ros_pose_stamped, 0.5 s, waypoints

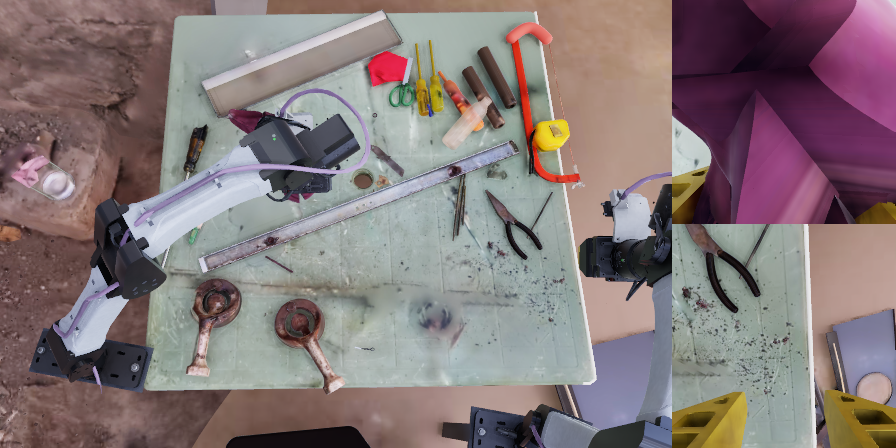R 297 -444 181, 30 3 -95, 16 -99 2, 40. L 367 78 152, 37 10 -92, 22 -98 -2, 60. Camera -15 -58 1051, 32 6 -95, 17 -98 0
right_pose: {position: {x: 0.2965, y: -0.4435, z: 0.1809}, orientation: {x: -0.985, y: -0.081, z: -0.151, w: 0.002}}
right_gripper: {position: 0.0395}
left_pose: {position: {x: 0.3670, y: 0.0781, z: 0.1524}, orientation: {x: -0.975, y: -0.106, z: -0.192, w: 0.032}}
left_gripper: {position: 0.0601}

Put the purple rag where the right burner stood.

right_pose: {position: {x: 0.3024, y: -0.4401, z: 0.1888}, orientation: {x: -0.982, y: -0.090, z: -0.167, w: 0.012}}
right_gripper: {position: 0.0408}
left_pose: {position: {x: 0.3680, y: 0.0745, z: 0.1571}, orientation: {x: -0.974, y: -0.105, z: -0.197, w: 0.025}}
left_gripper: {position: 0.0233}
